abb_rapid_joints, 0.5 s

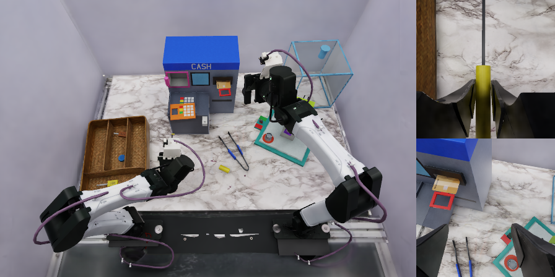R joints 23 84 79 -16 7 4, 425 -137 307, 90 26 -36, 27 -96 -3, 80. L joints -53 65 29 -16 -45 -37, 232 175 86, 82 9 -57, 5 -99 -9, 18. Camera -160 21 979, 49 1 -87, 0 -100 -1
T_ROB_R: MoveAbsJ [23.3,83.9,78.9,-15.9,7.1,4.1], vmax, fine, tool0;
T_ROB_R: g_MoveTo 79.7;
T_ROB_L: MoveAbsJ [-53.3,65.4,28.6,-16.1,-44.9,-37.2], vmax, fine, tool0;
T_ROB_L: g_MoveTo 17.9;

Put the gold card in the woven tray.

T_ROB_R: MoveAbsJ [31.0,100.9,99.9,-26.3,20.9,11.9], vmax, fine, tool0;
T_ROB_R: g_MoveTo 81.0;
T_ROB_L: MoveAbsJ [-50.7,72.1,20.3,5.3,-40.4,-35.5], vmax, fine, tool0;
T_ROB_L: g_MoveTo 0.0;
